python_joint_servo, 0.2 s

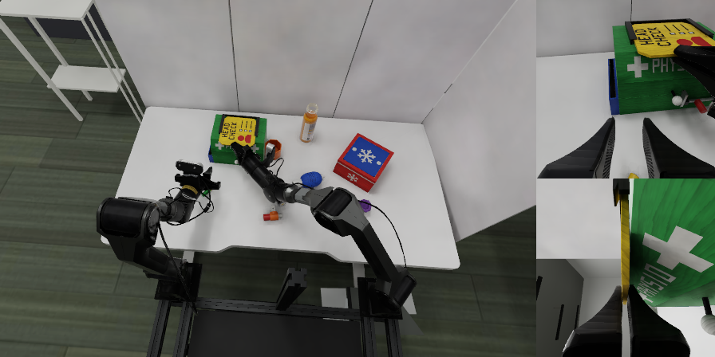R joints 51 143 -90 9 -46 85, 430 183 130, 72 69 0, -1 1 -100, 4. L joints -4 88 -14 5 -44 -2, 335 273 116, 89 -11 -45, -12 -99 1, 25. Camera -136 40 961, 48 2 -88, 8 -100 2
right.servo_j([0.888, 2.493, -1.577, 0.155, -0.811, 1.482])
right.gripper.move(0.004)
left.servo_j([-0.062, 1.531, -0.248, 0.081, -0.772, -0.027])
left.gripper.move(0.025)

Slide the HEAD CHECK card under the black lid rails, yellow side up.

right.servo_j([0.883, 2.493, -1.581, 0.151, -0.810, 1.485])
right.gripper.move(0.000)
left.gripper.move(0.024)
